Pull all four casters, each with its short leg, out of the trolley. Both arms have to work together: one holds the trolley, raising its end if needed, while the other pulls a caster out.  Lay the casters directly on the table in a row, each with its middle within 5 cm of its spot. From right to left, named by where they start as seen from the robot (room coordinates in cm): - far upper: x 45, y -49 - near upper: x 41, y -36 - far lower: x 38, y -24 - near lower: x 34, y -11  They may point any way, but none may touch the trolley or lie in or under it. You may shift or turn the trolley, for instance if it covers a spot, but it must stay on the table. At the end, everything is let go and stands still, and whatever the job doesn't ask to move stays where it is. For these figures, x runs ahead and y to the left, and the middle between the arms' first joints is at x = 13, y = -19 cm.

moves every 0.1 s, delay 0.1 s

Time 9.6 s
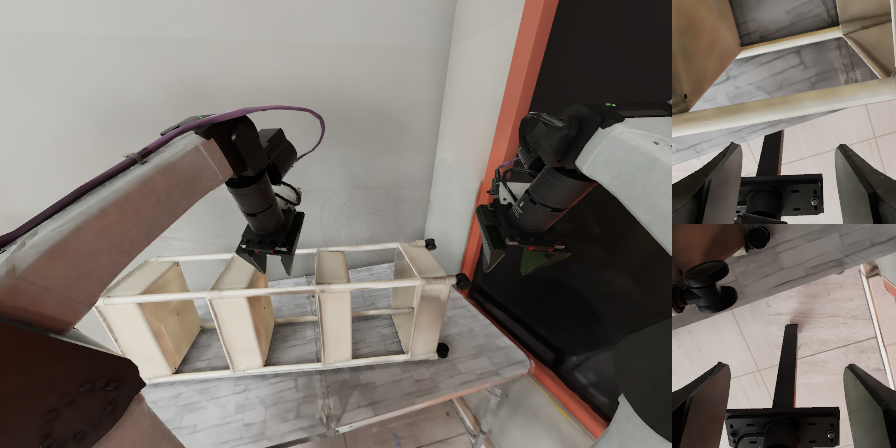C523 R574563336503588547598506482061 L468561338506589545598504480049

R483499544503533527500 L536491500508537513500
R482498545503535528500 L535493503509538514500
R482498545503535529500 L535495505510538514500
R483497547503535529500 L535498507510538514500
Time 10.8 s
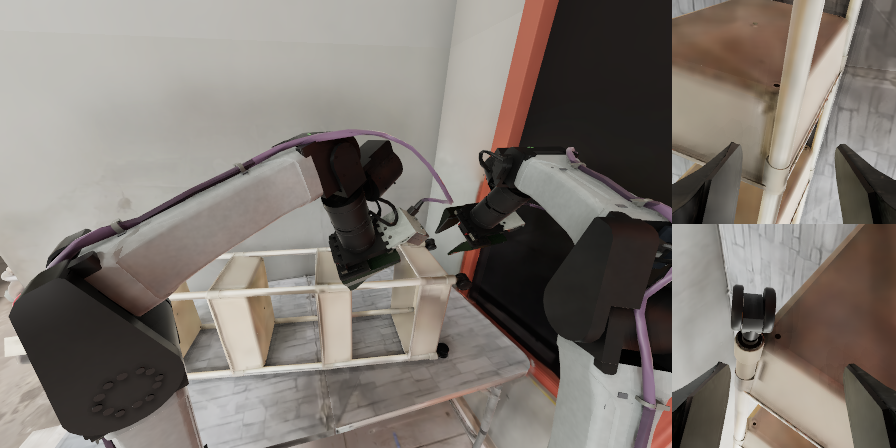C523 R564568374488583554520555419061 L504565336525588540517536408049

R493498514501509510500 L512494503504511501500
R494501508500504506500 L508494501502507499500
R494503506500502505500 L506494501502505499500
R494504504499501504500 L506495500501504498500
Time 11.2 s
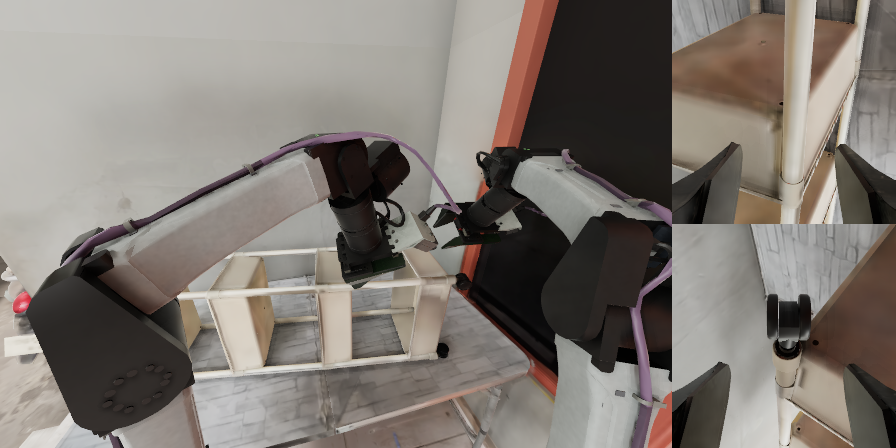C523 R564566377488581557507558419061 L507565337527588539507539408049

R494504504499500504500 L506494500501503498500
R495503503 L506495500501503498500
R497503502 L504497500
R498501501 L502500500
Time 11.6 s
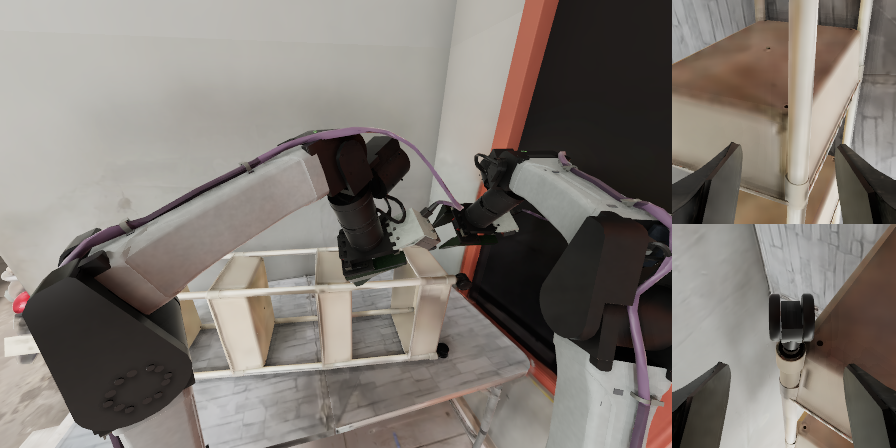C523 R563567378485581557505558419061 L508563337529587540505540409049

hold
hold
hold
hold
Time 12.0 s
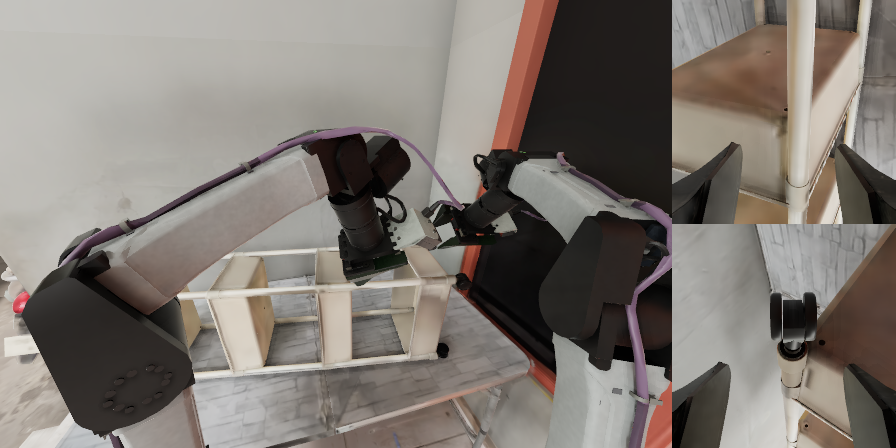C523 R562567379485581557505558419061 L508563337530587539505540408049

hold
R497509504497500499500 L506510503
R493517509495500499500 L512519505
R490524514493500499500 L516529508
R492525516493501498500 L516536510
R497514513497502497500 L513530511
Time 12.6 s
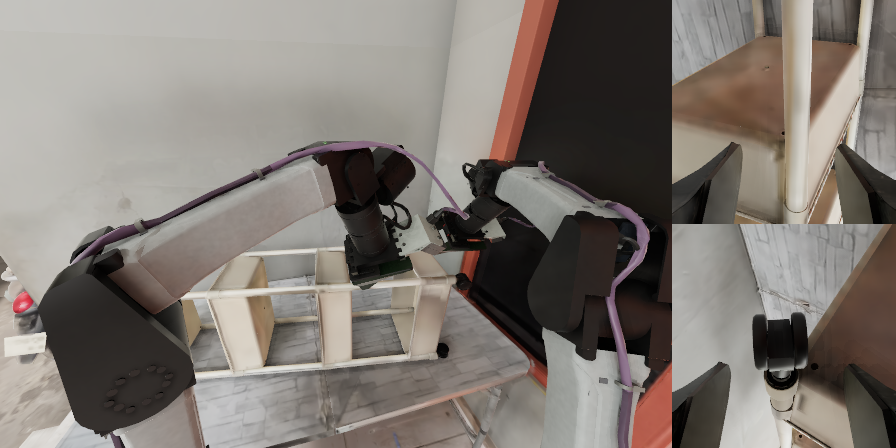C523 R559574381482584551506552415061 L511568338530587539504540408049

R501505509499502497500 L509522510
R501497505501502497500 L505512506
R501494504502502498500 L501507503
R501494503 L499506501
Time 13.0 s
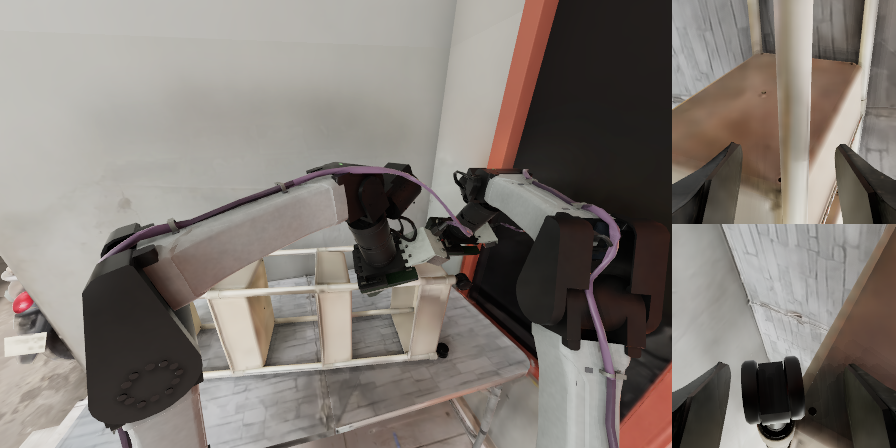C523 R558579384484586548506549413061 L515573341531586540504541409049

R501494503 L497507500
R501494503 L496507499499498502500
R501494502 L496507499499498502500
R501494502 L496506499499498502500
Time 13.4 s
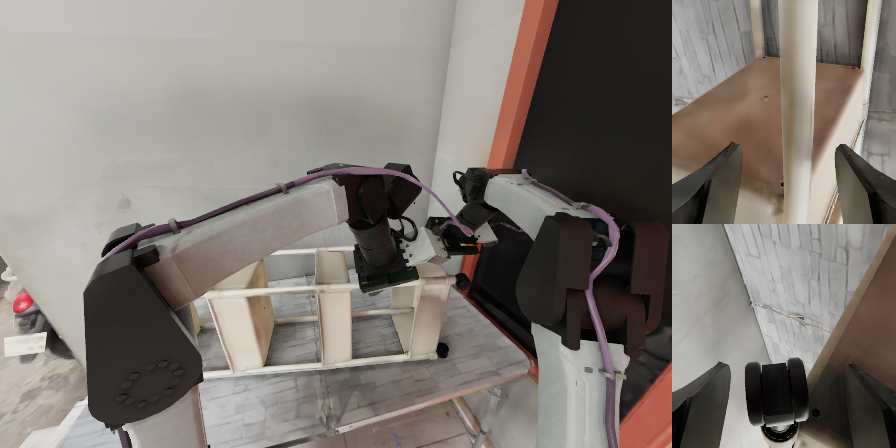C523 R558579384484586548505549413061 L515574341531586540504541409049

R501494501 L497504500
R501495501 L498502500
R501497500
R501498500
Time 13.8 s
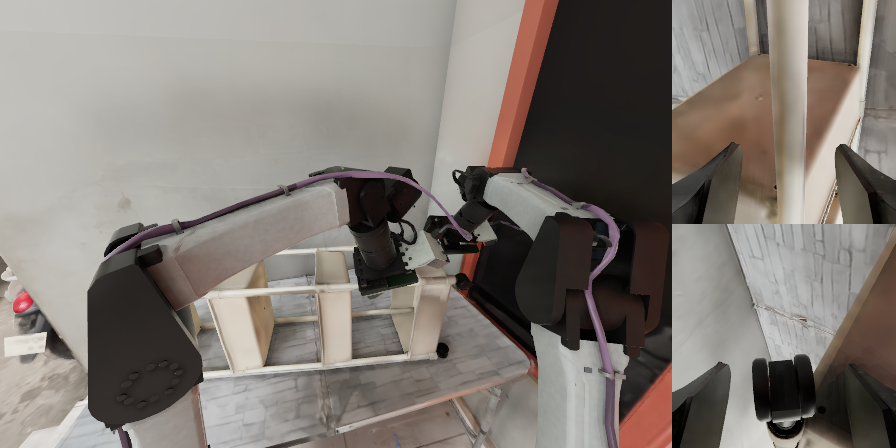C523 R558578384485586549505550414061 L515575341530587539504540408049

R501498500
R500498499
hold
hold
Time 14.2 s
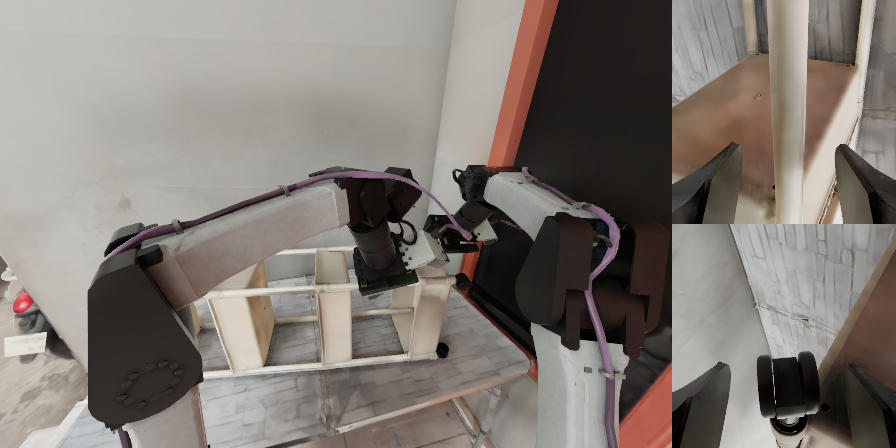C523 R558577385485586550505551414061 L515575341530587539505539408049

hold
R501500499499499500460 L499499500500500500460
R501500499499499500460 L499500500500500500460
R501500499499500500460 L499500500500500500465
R501503499499500500474 L499499500500500500485
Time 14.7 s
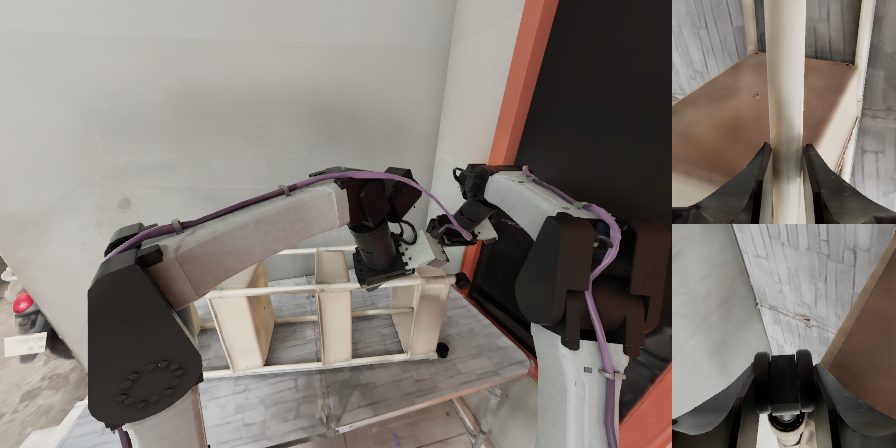C523 R558576385485585550505551414026 L515575341530587539505539408015

R500503499499499500475 L499499500500500500485
R500503499499499500475 L499499500500500500485
R501503499 L493499500
R502503499 L487499499
R503502499 L477499497
R503502500 L467499496
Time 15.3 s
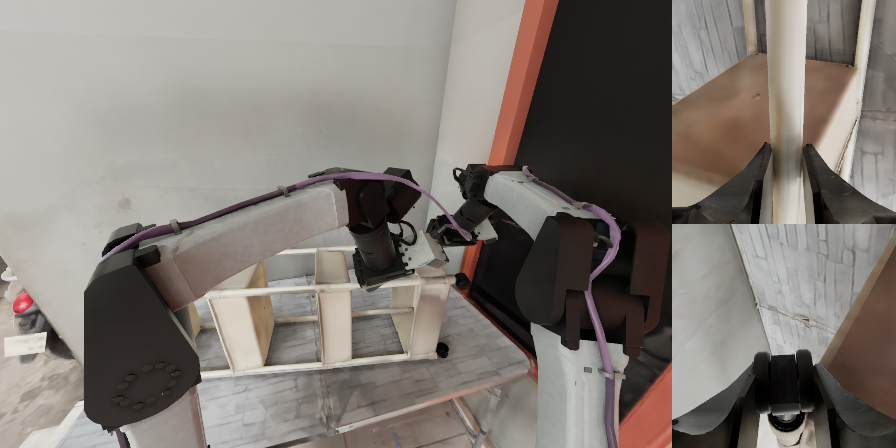C523 R558577385485586550505551414026 L515575341531586540506540409015

R503502500 L454499494
R505502500 L442499494498500504490
R509500501 L436499493498498506490
R516499503501501497490 L432499492498496507490
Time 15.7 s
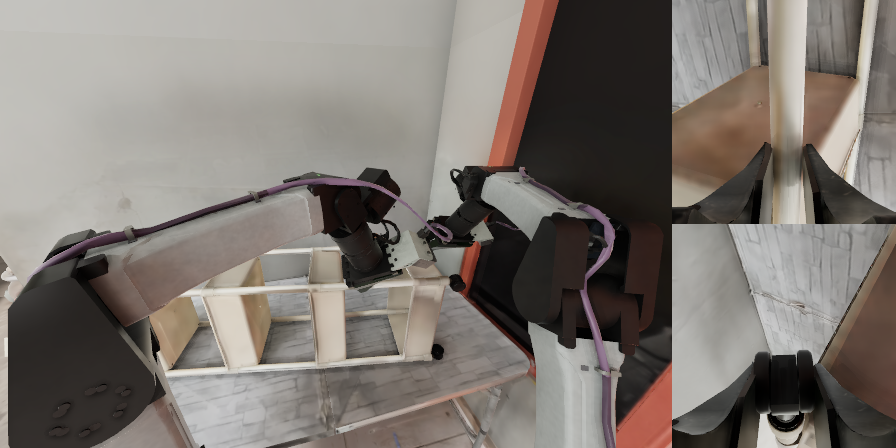C523 R555577384480586547506549413026 L510575341538584539503541409015

R522499505502503495490 L438499492498494508490
R521499505502503495490 L446498492498494508490
R512502501501501497490 L464498491498496506490
R507502501 L477498492499497505490
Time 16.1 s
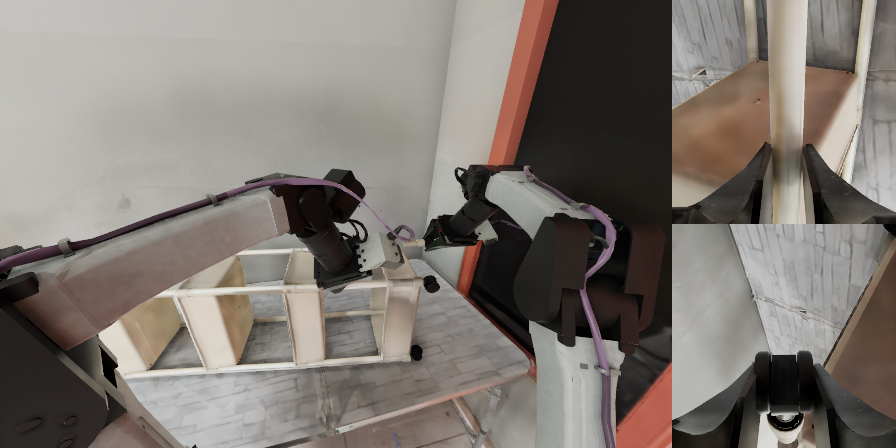C523 R558577384482586548506550414026 L496576341534586539504540408015

R506502501 L480498493499498504490
R506502501 L480498493499497504490
R506502501 L480498493499497504490
R505502501 L481498493499497504490
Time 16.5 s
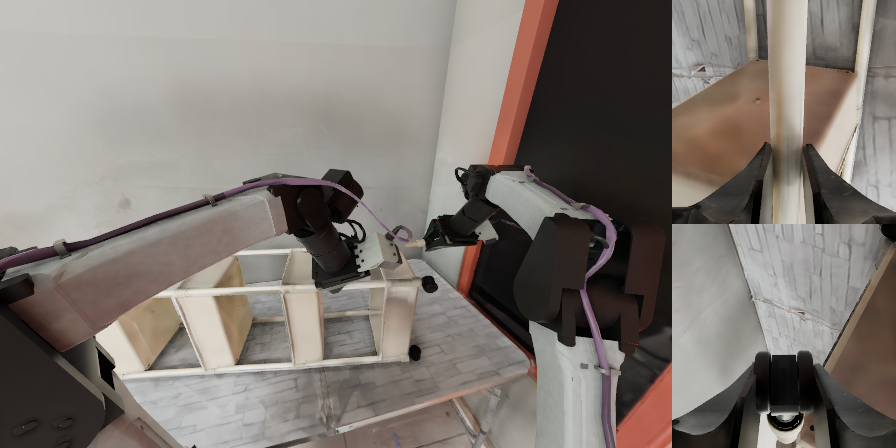C523 R559577384483586548507550414026 L496576340534586539504540408015

R503501501 L483497494499498504490
L487497495500498503490
L492497498
L496497500
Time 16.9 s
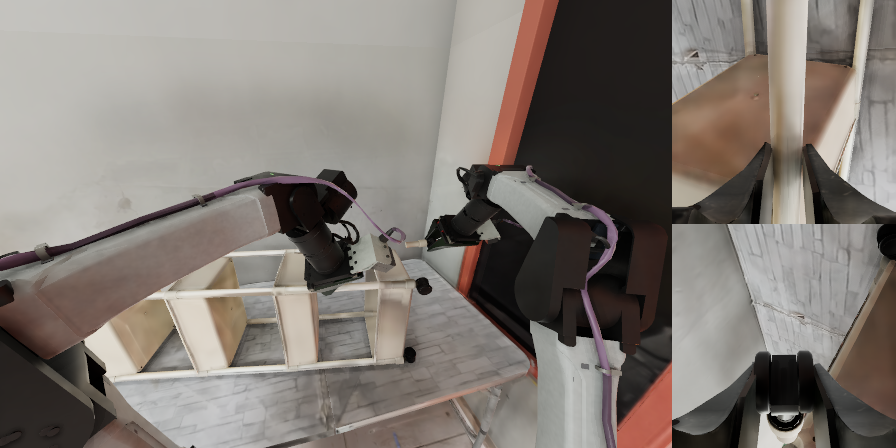C523 R560577384484586549507550414026 L492576339531587538504538408015

L499497501
L501497502
L501497503
L502497503
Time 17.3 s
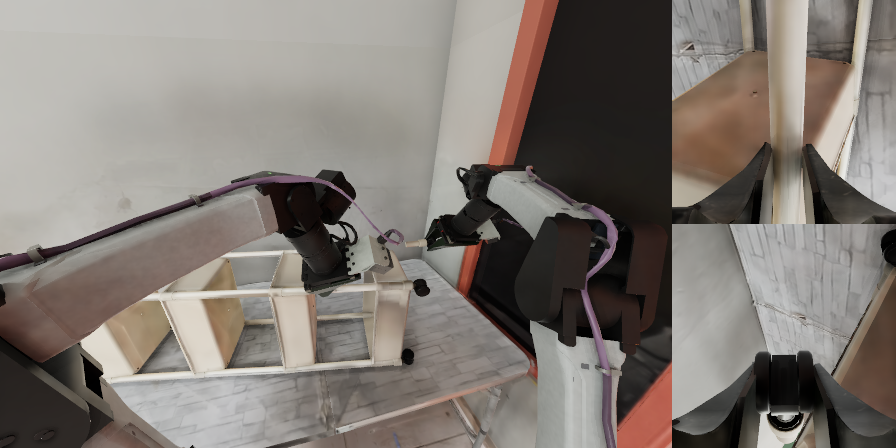C523 R560577385484586549507551414026 L491576338530588537504538408015

L502497503
L502497503
L502497503
L502497502
L502497502
R501509493498495497490 L502497502
R502517487497490495490 L502497502
R505530476495481491490 L502497502
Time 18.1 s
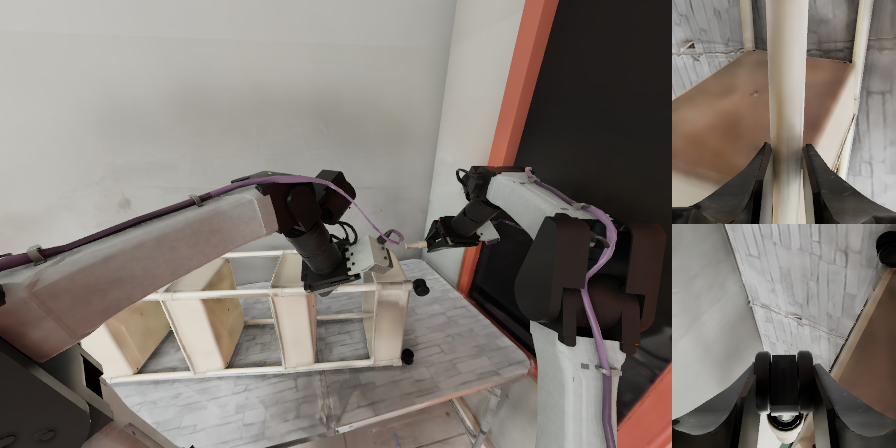C523 R560580383483587546511548413026 L491576338529588538504538408015

R508536468494475489490 L502498502
R511537464495470487490 L501490505
R513535462496467486490 L501482508501498499490
R516533463497466486490 L499484518501496499490
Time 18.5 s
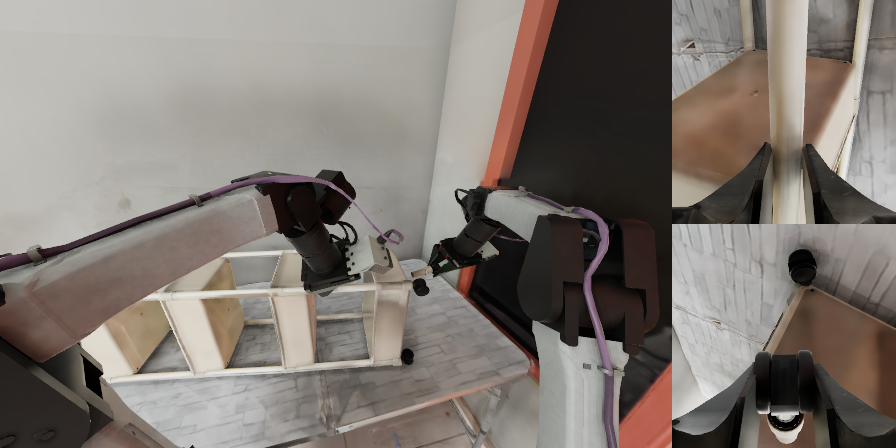C523 R562595374482593533532537413026 L490575338529588538504538408015

R520532463497465486490 L498490528501494498490
R524530465497465486490 L500505528501495498490
R527530466497464485490 L502515523501497499490
R529531468496463485490 L507512516
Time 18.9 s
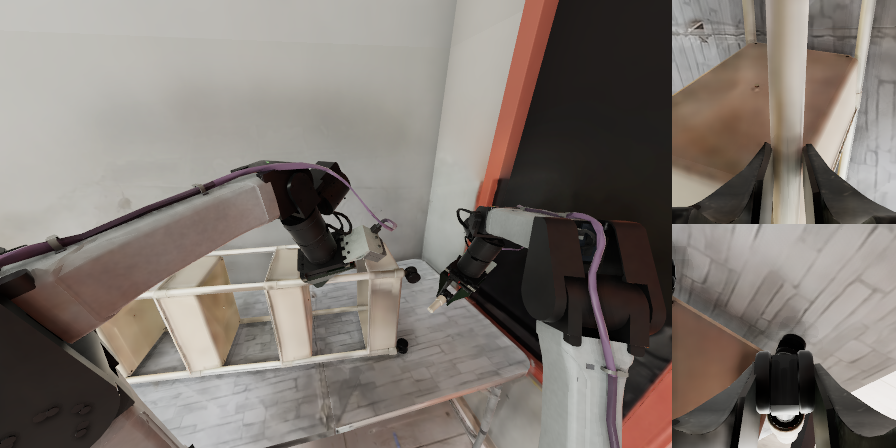C523 R568609363484597520562526426026 L487573343525588539509538408015

R530533469494463485490 L511508514502501496490
R530538472494465486490 L512503513502501495490
R529545473493467487490 L512502512502502495490
R523548479493474490490 L512502512502502495490
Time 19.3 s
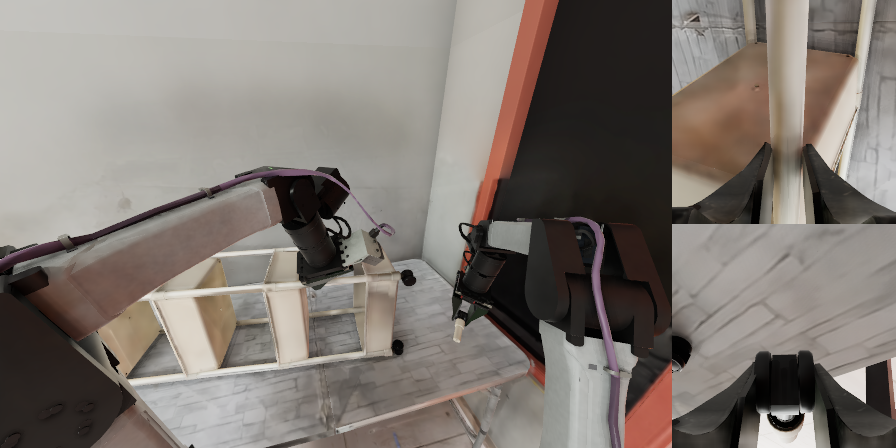C523 R576620355492599512586514451026 L487575343523589539509538408015

R517547485494481493490 L512502512502502495490
R511536493497488495490 L512502512502502496490
R508526496498493497490 L512503510501502496490
R506514498499496498490 L511502507501502496490
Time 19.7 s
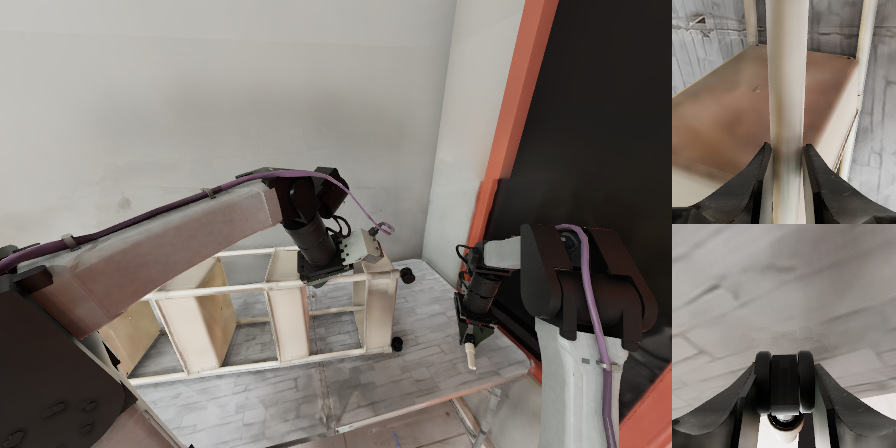C523 R580633350496600507594506467026 L487575345524588541511539409015

R504508498 L510501504500502497490
R502505495497499499490 L509501502500502497490
R501504493496500500490 L508501501500502498490
R500504492495500500490 L507501500499502498490
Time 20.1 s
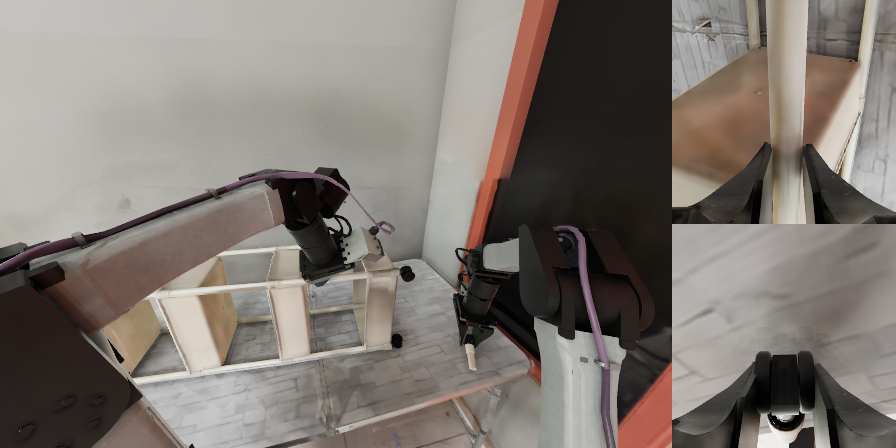C523 R581635351498600509595505470026 L488575347525587542511540409015

R500504491495500500490 L506501499499502498490
R500503492496500500490 L505501498
R499501493496500501490 L505501497
R499500493497500501490 L504501497
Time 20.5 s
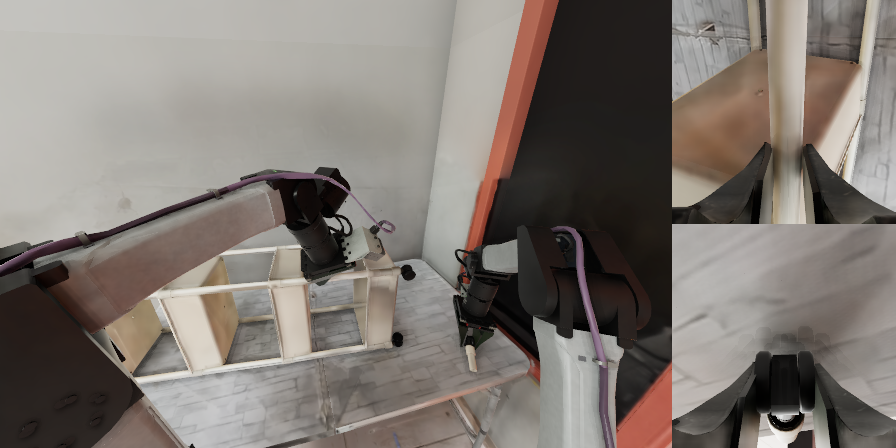C523 R581636351498600508595504470026 L488575347525587543512541410015

R499499494 L502501497
R499499496 L501501497
R499499498 L501501497
L500501497
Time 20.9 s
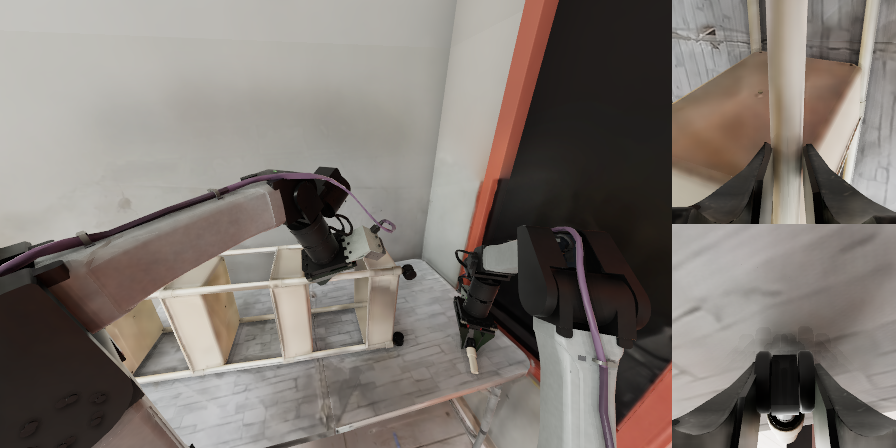C523 R581636349497600505595504469026 L489575347527587542512541409015

L500501497
L499501497
L499501497
L498501497
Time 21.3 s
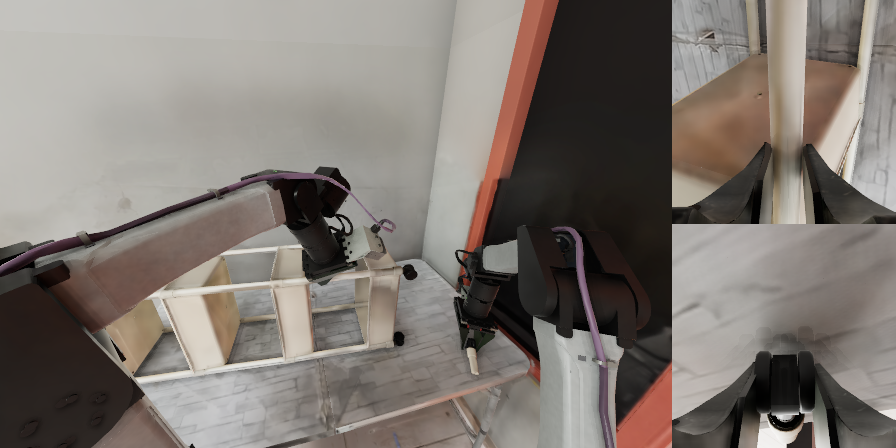C523 R581636349497600505595504469026 L489575347527586542512540409015

L498501497
L498501497
R500499501500500500526 L498501497
R500499501500500500526 L498501497
R500499501500500500523 L498501497
L498501497
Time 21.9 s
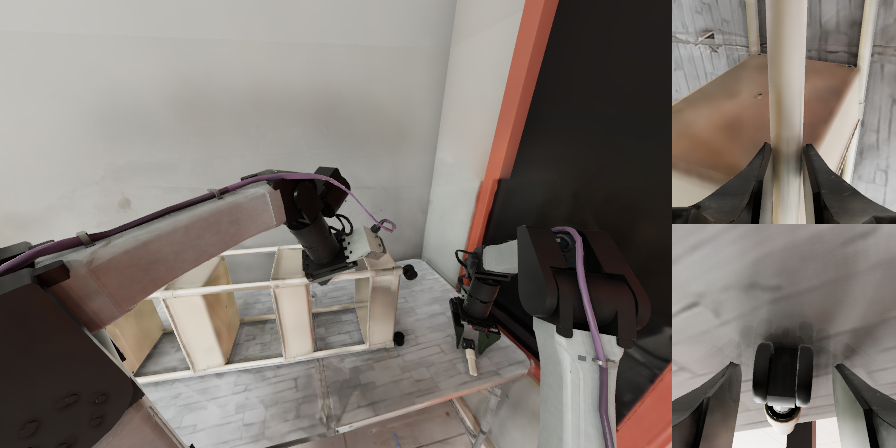C523 R581636349497600505595504469050 L489575347527586542512540409015

L498501498
L498501498
R500499502 L498501498
R500482502501501500510 L498501498
R499464501501502500510 L498501498
R492441502502510503506 L498501498
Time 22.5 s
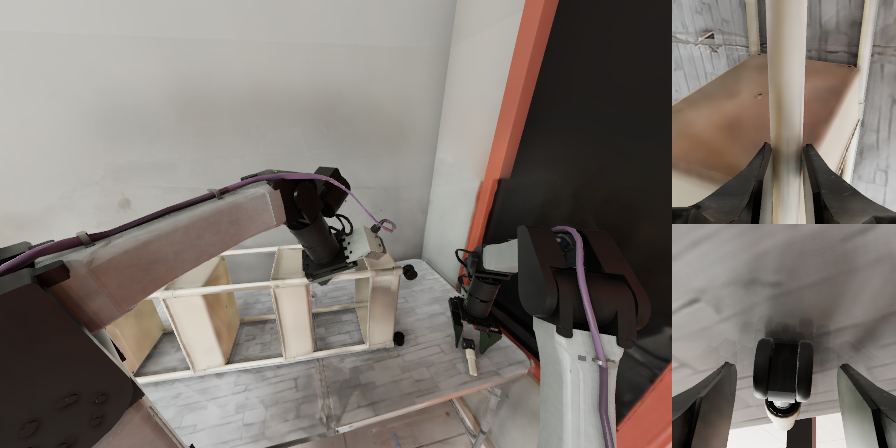C523 R581634349497600504595504469057 L489575347527586542512540409015

R485424502503517505500 L498501498
R475417502505527508500 L499501498
R467416501506533510500 L499501498
R460419500506536512500 L499501498
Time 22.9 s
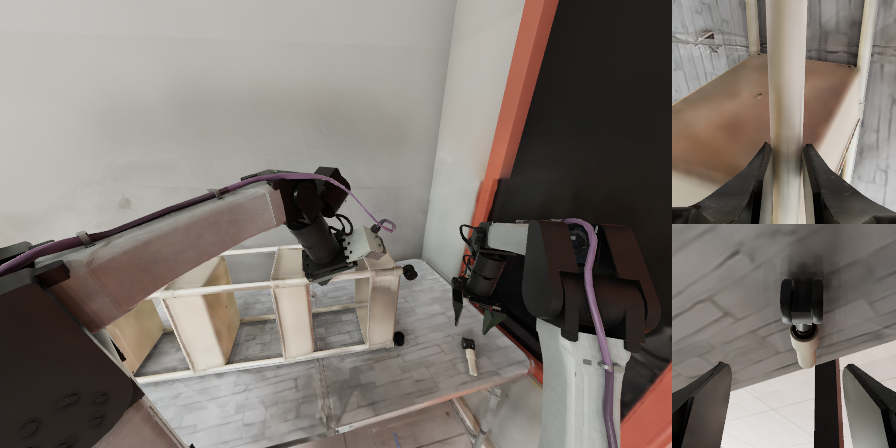C523 R579617352496600507590507456060 L489575347527587542512540409015

R457422501505538514500 L498501498
R453421503505537514500 L498501498
R451419503505537514500 L499501498
R446421499506537515500 L499501498
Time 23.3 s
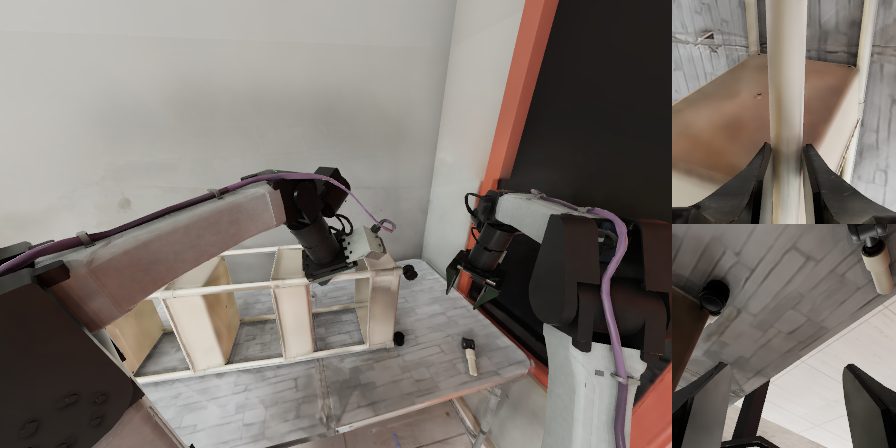C523 R570597356491598515569517429060 L489575347527587542512540409015

R441425493506537515500 L498501498
R437434487505536515500 L498501498
R436439487505536515500 L499501498
R446451489505531513500 L499501498
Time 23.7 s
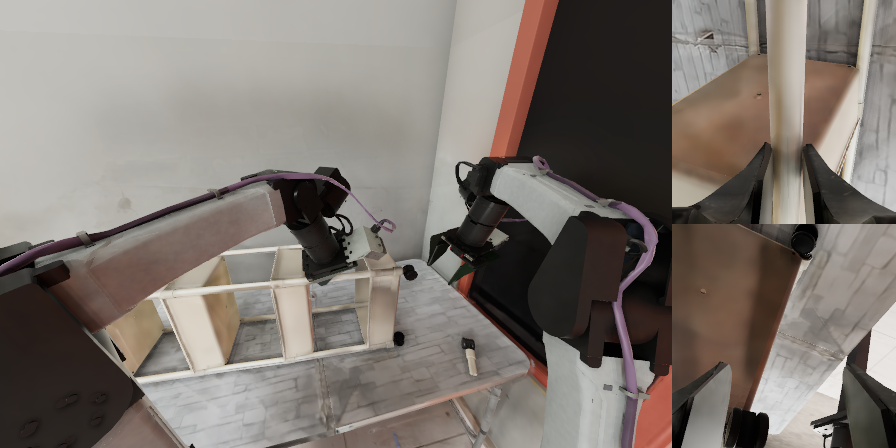C523 R554578356487597523541526413060 L489575347528587542512540409015

R457460492505527512500 L498501498
R475471495505519508500 L499500499
R487479498505513506500 L499500498
R494484498505508504500 L499500499
